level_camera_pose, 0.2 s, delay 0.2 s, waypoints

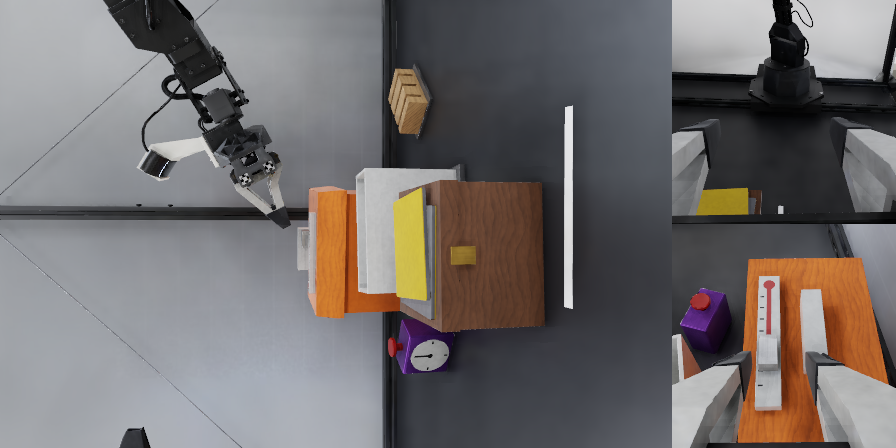R -586 36 1, -12 47 -87, -99 -3 12, 29. L -306 -88 -161, -5 0 100, 100 -3 5, 61. Camera 227, -98 17 -2, 17 98 0
R354509250488547413401497512029 L424478210495500600600497505061

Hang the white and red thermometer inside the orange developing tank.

R355516250490551415401500511028
